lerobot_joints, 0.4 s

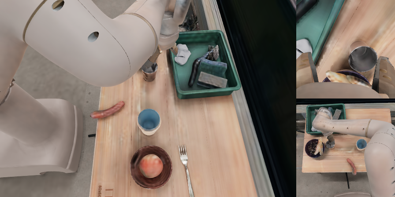R joints 19 45 45 75 -32 73 -52, 592 170 118, 0 0 -100, -87 -49 0, 128. Camera 502 -329 754, 4 45 -89, 100 -7 0
{"j1.pos": 18.9, "j2.pos": 45.5, "j3.pos": 45.3, "j4.pos": 75.2, "j5.pos": -32.4, "j6.pos": 72.6, "j7.pos": -51.6, "grip.pos": 79}

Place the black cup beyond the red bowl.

{"j1.pos": 18.4, "j2.pos": 44.7, "j3.pos": 46.2, "j4.pos": 77.4, "j5.pos": -32.5, "j6.pos": 71.8, "j7.pos": -49.4, "grip.pos": 79}
